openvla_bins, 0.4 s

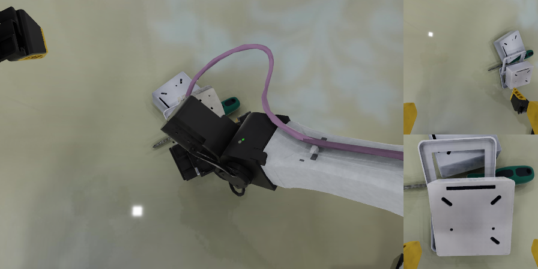R 21 13 707, -11 -11 99, 90 -42 5, 93. L -265 -95 538, 27 10 96, 92 -33 -22, 94. Camera 730, 0 -43 -90

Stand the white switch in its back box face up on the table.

128 128 128 128 128 128 255 128 128 128 128 128 128 255
